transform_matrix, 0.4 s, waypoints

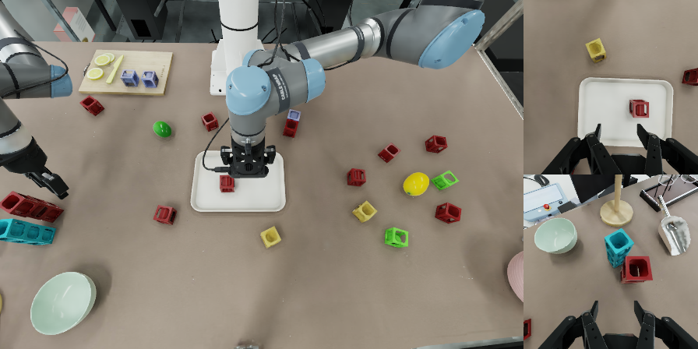R 567 -523 108, 26 -16 -95, -51 -86 1, 72. L 517 14 118, -1 0 -100, -2 -100 0, 72. Camera 804 10 700, -41 7 -91, 5 100 5
right matrix: 0.822 -0.509 0.255 0.567 -0.485 -0.860 -0.157 -0.523 0.300 0.005 -0.954 0.108; gripper: 0.072
left matrix: 1.000 -0.015 -0.009 0.517 -0.015 -1.000 -0.001 0.014 -0.009 0.002 -1.000 0.118; gripper: 0.072

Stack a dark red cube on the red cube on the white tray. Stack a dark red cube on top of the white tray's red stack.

right matrix: 0.831 -0.509 0.223 0.569 -0.491 -0.861 -0.136 -0.520 0.261 0.004 -0.965 0.111; gripper: 0.071
left matrix: 0.998 -0.058 -0.004 0.553 -0.058 -0.998 0.024 0.150 -0.005 -0.024 -1.000 0.095
